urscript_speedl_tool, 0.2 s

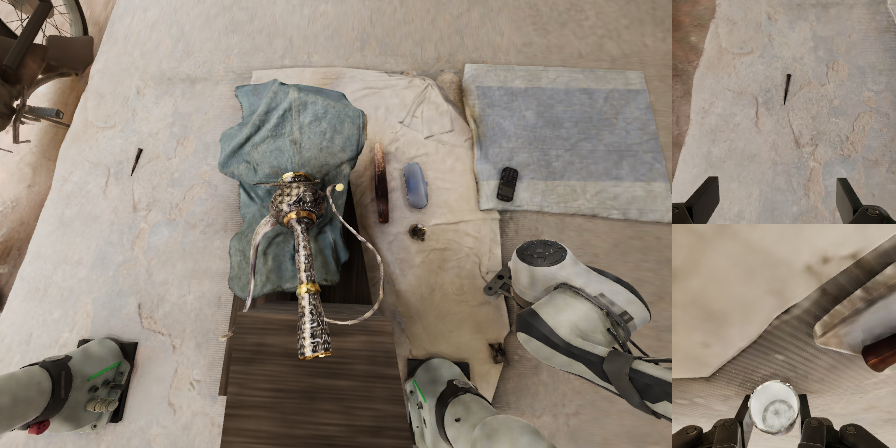R 532 663 -152, 48 71 -51, 73 0 69, 36. L -718 294 89, 3 88 47, 100 -1 -4, 88. Camera 685, -2 98 20, 100 2 0

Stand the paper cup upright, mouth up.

speedl(in_tool([0.000, 0.000, 0.000, 0.00, 0.00, 0.00]), a=5) # right
rq_move(255) # right
speedl(in_tool([0.000, 0.000, 0.000, 0.00, 0.00, 0.00]), a=5) # left
rq_move(0) # left
